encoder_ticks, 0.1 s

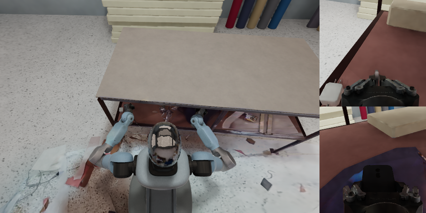R joints -45 48 7 103 75 -19 64, 595 -408 58, 74 -41 -54, -52 -85 -7, 75. L joints 36 -50 1 -98 -72 29 -45, 648 291 42, 82 9 -57, 16 -98 7, 9. Camera -172 29 1271, 54 -2 -84, -1 -100 1
1539,2589,2124,3224,2901,1826,2779,75,2458,1479,2055,938,1232,2374,1533,9

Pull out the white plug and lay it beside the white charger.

1559,2599,2118,3174,2911,1803,2795,33,2411,1476,2106,997,1250,2376,1544,0
